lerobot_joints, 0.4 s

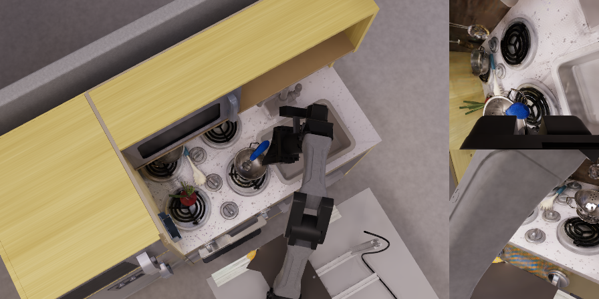R joints -41 127 103 -69 -43 -17, 353 -164 90, 42 54 -73, -27 -69 -67, 4. Camera 102 117 1647, 21 -12 -97, -50 -87 0
{"j1.pos": -40.8, "j2.pos": 127.4, "j3.pos": 103.1, "j4.pos": -68.8, "j5.pos": -43.1, "j6.pos": -16.8, "grip.pos": 5}

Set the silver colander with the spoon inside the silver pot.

{"j1.pos": -34.1, "j2.pos": 113.6, "j3.pos": 83.5, "j4.pos": -44.2, "j5.pos": -41.8, "j6.pos": 12.5, "grip.pos": 0}
